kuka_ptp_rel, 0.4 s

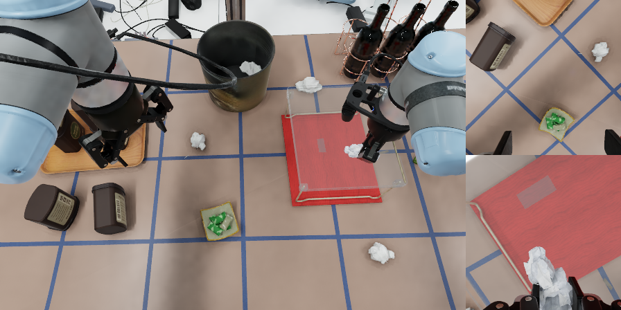R joints 84 -88 114 -118 -90 -66, 483 -289 164, 0 0 -100, 86 -50 0, 31. L joints -100 -83 -97 -88 91 -56, 424 173 336, 0 0 -100, 72 -70 0, 87. Camera 183 1 804, 42 3 -91, -1 -100 -4

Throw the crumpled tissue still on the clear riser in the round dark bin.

R: PTP_REL {A1 0.00, A2 -0.03, A3 -0.14, A4 0.17, A5 0.00, A6 0.00}
R: GRIP(0.0)
L: GRIP(87.6)
